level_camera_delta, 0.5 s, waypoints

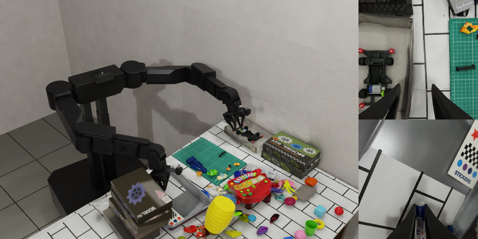R -70 1191 1204, 16 93 -32, -34 -25 -91, 12. L 295 1123 1570, 26 92 -31, -75 -1 -66, 44. Base. Camera 1225, 0 56 83, 100 0 0

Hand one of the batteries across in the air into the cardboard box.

R498486503500500500494 L500501500500500500499 B500500500
